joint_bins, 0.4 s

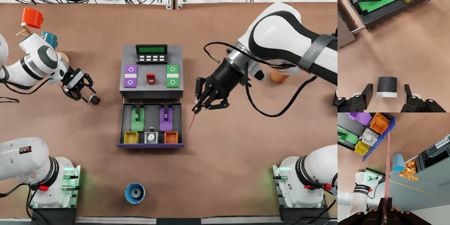R joints 9 -27 34 -138 68 101 67, 158 -61 385, -49 59 -64, -77 -64 0, 7. L joints 15 12 -19 -146 -33 136 148, 358 414 57, -30 -44 -85, -83 56 1, 56. Camera -99 22 1033, 36 1 -93, 0 -100 -1

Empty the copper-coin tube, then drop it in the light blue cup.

128 128 128 128 128 128 128 0 127 135 128 129 126 135 130 157
